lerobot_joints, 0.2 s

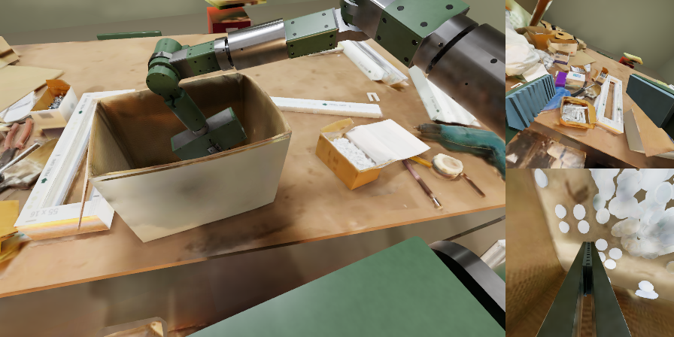R joints 13 100 -22 -62 102 95 -108, 562 -127 19, 5 -38 -92, 10 92 -38, 0. L joints -20 35 -66 -138 -87 123 -87, 419 472 391, 93 -1 -36, 11 -94 31, 86. Torso joints 522. Base. Head -21 49. Camera 135 -21 493, 61 -25 -75, -36 -93 1
{"right_j1.pos": 12.7, "right_j2.pos": 99.8, "right_j3.pos": -22.3, "right_j4.pos": -62.1, "right_j5.pos": 101.9, "right_j6.pos": 94.9, "right_j7.pos": -107.7, "right_grip.pos": 0, "left_j1.pos": -19.6, "left_j2.pos": 35.2, "left_j3.pos": -65.5, "left_j4.pos": -138.5, "left_j5.pos": -87.5, "left_j6.pos": 123.1, "left_j7.pos": -86.6, "left_grip.pos": 100, "t1.pos": 522.3, "forward.pos": 0.0, "left.pos": 0.0, "turn_left.pos": 0.0, "pan.pos": -20.7, "tilt.pos": 48.6}

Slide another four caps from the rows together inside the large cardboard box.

{"right_j1.pos": 13.4, "right_j2.pos": 99.5, "right_j3.pos": -22.0, "right_j4.pos": -62.7, "right_j5.pos": 102.4, "right_j6.pos": 95.2, "right_j7.pos": -107.8, "right_grip.pos": 0, "left_j1.pos": -19.6, "left_j2.pos": 35.2, "left_j3.pos": -65.5, "left_j4.pos": -138.5, "left_j5.pos": -87.5, "left_j6.pos": 123.1, "left_j7.pos": -86.6, "left_grip.pos": 100, "t1.pos": 522.3, "forward.pos": 0.0, "left.pos": 0.0, "turn_left.pos": 0.0, "pan.pos": -20.6, "tilt.pos": 48.5}
